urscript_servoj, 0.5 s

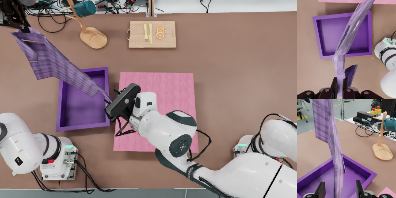R joints -17 -40 91 -126 9 178 37, 163 172 400, 58 65 -49, 76 -66 2, 50. L joints -49 -23 6 -86 12 56 51, 273 366 655, 0 18 -98, -100 -1 0, 11. Camera -87 23 1038, 35 1 -94, -1 -100 -1
servoj([-0.2941, -0.7057, 1.5932, -2.1979, 0.1643, 3.1119, 0.6405]) # right
rq_move(114) # right
servoj([-0.8606, -0.4022, 0.0963, -1.4939, 0.2071, 0.9829, 0.8893]) # left
rq_move(222) # left

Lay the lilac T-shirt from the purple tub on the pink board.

servoj([-0.2893, -0.6980, 1.5924, -2.2044, 0.1632, 3.1143, 0.6373]) # right
rq_move(111) # right
rq_move(255) # left
